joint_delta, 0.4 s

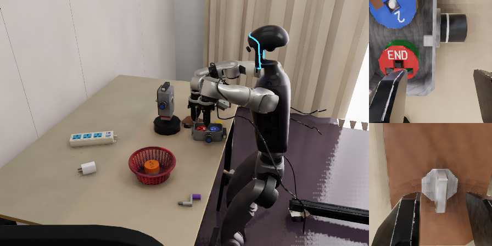R joints -89 -30 89 51 -12 -55 64, 325 -71 36, 0 0 -100, 13 99 0, 31. L joints -112 51 -99 -17 -14 -2 -67, 232 53 101, -1 -3 -100, -29 96 -2, 46. Camera -97 1120 756, 32 -80 -51, -93 -37 0

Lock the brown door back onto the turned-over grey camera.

R509515504527488486484499 L500500500500500500500499
